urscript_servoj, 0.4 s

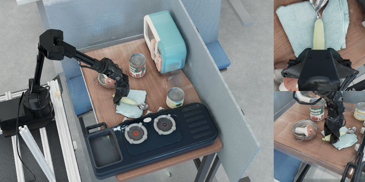R joints -9 18 28 3 44 28, 298 -41 21, -2 0 -100, -63 -78 1, 33. Camera 143 -790 1281, 15 51 -85, 95 -30 -1
servoj([-0.1546, 0.3105, 0.4840, 0.0594, 0.7671, 0.4800])
rq_move(87)

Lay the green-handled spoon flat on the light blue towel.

servoj([-0.1501, 0.2090, 0.4453, 0.0472, 0.9065, 0.4995])
rq_move(83)
